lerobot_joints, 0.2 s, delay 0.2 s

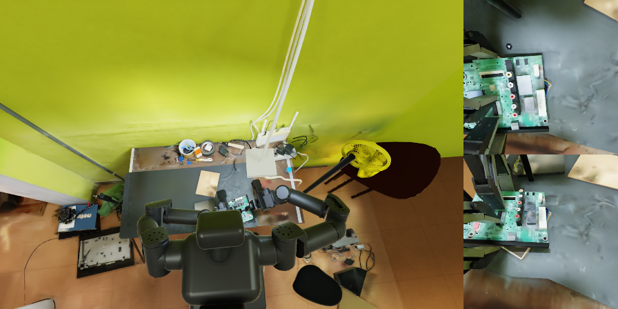R joints -43 -68 78 -119 -123 43 -34, 222 -158 51, -10 41 -91, 22 -88 -42, 36. L joints -41 30 -98 -121 123 -20 68, 200 -70 37, 8 -33 -94, 22 -91 34, 58. Camera 13 -34 1352, 40 -2 -92, -5 -100 1
{"right_j1.pos": -43.1, "right_j2.pos": -68.1, "right_j3.pos": 78.3, "right_j4.pos": -119.0, "right_j5.pos": -122.7, "right_j6.pos": 43.1, "right_j7.pos": -34.2, "right_grip.pos": 34, "left_j1.pos": -40.6, "left_j2.pos": 30.0, "left_j3.pos": -97.6, "left_j4.pos": -121.3, "left_j5.pos": 122.5, "left_j6.pos": -19.7, "left_j7.pos": 68.3, "left_grip.pos": 55}

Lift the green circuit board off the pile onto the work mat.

{"right_j1.pos": -42.9, "right_j2.pos": -68.0, "right_j3.pos": 78.4, "right_j4.pos": -118.9, "right_j5.pos": -122.3, "right_j6.pos": 42.9, "right_j7.pos": -34.1, "right_grip.pos": 21, "left_j1.pos": -40.9, "left_j2.pos": 30.0, "left_j3.pos": -97.4, "left_j4.pos": -121.3, "left_j5.pos": 123.0, "left_j6.pos": -19.5, "left_j7.pos": 68.4, "left_grip.pos": 42}
